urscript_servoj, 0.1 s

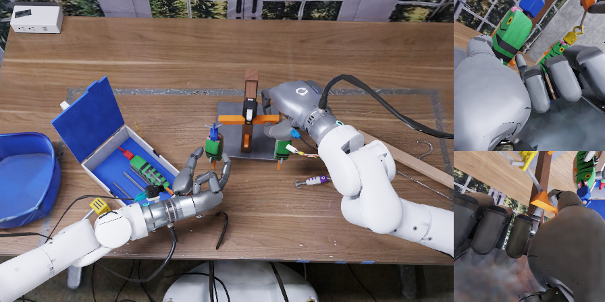R joints -12 -52 -48 -147 -37 -54 51, 510 -36 314, 14 17 -98, -99 7 -13, 10, tips -67 -152 223, -66 -169 224, -35 -148 128, -15 -150 123, 1 -156 118. L joints 15 72 86 -109 156 32 7, 500 79 167, 94 -24 23, -24 -97 0, 44, tips -61 143 222, -60 197 222, -27 155 120, -5 155 118, 13 161 109. Camera 53 51 1195, 40 -1 -92, -1 -100 0
servoj([-0.2161, -0.9154, -0.8460, -2.5619, -0.6407, -0.9447, 0.8932]) # right
rq_move(227) # right
set_thumb([-0.067, -0.152, 0.223]) # right
set_index([-0.066, -0.169, 0.224]) # right
set_middle([-0.035, -0.148, 0.128]) # right
set_ring([-0.015, -0.150, 0.123]) # right
set_little([0.001, -0.156, 0.118]) # right
servoj([0.2684, 1.2573, 1.5039, -1.9032, 2.7252, 0.5534, 0.1156]) # left
rq_move(137) # left
set_thumb([-0.061, 0.143, 0.222]) # left
set_index([-0.060, 0.197, 0.222]) # left
set_middle([-0.027, 0.155, 0.120]) # left
set_ring([-0.005, 0.155, 0.118]) # left
set_little([0.013, 0.161, 0.109]) # left

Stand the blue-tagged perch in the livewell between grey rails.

rq_move(255) # right
set_thumb([-0.067, -0.151, 0.223]) # right
servoj([0.2639, 1.2522, 1.5026, -1.8975, 2.7194, 0.5493, 0.1216]) # left
rq_move(140) # left
set_thumb([-0.061, 0.144, 0.222]) # left
set_index([-0.060, 0.196, 0.222]) # left
